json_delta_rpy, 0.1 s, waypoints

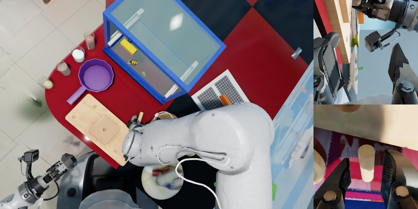R 304 -110 19, 29 -10 -95, 34 94 0, 31. L 174 145 57, 62 -79 1, -1 0 100, 46. Camera 297 3 846, 10 -22 -97, -2 -97 22

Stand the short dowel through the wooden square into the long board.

{"right": {"position": {"x": 0.0, "y": 1.2, "z": -3.7}, "rotation": {"roll": 0.1, "pitch": 0.2, "yaw": 0.0}, "grip": 0.00}, "left": {"rotation": {"roll": -0.2, "pitch": 0.6, "yaw": 0.3}}}
